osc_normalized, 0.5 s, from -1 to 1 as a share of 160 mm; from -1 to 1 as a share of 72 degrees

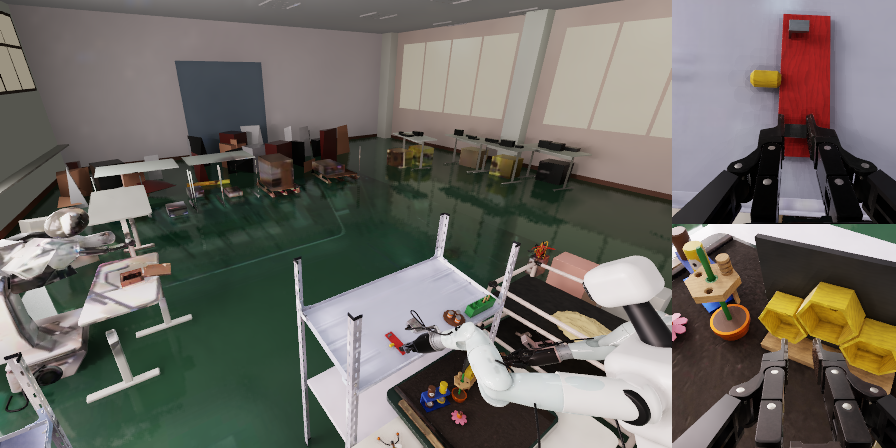R 477 -108 184, 63 60 -50, 66 -75 -7, 18. L 679 331 315, 70 8 -71, 13 -99 1, 16. Camera -117 1122 1421, 79 -45 -42, -49 -87 0

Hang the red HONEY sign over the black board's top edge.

[-0.060, -0.001, 0.429, -0.291, -0.353, 0.404, 0.45, -0.016, -0.002, 0.098, 0.000, 0.000, 0.000, 1.00]
